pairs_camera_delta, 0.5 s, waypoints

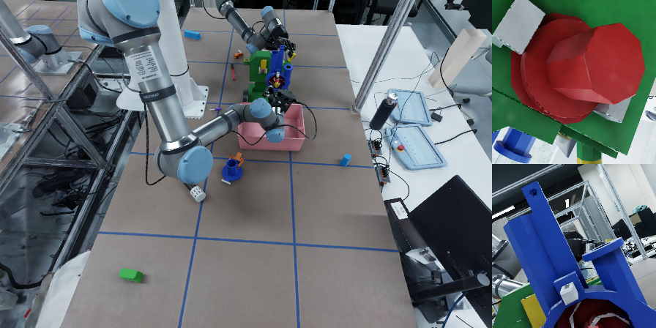R 148 -371 1225, 9 -82 56, 89 31 32, 46. L 233 -552 1285, 38 87 -31, 79 -12 61, 15. Camera 1012, 0 -57 -82

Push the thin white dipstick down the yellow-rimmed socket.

R: position x=+0 y=+0 z=+0 rotation rx=+0.0 ry=+0.1 rz=+0.0 grip=-1 | L: position x=-2 y=-4 z=+1 rotation rx=+0.3 ry=-0.3 rz=+0.1 grip=+29
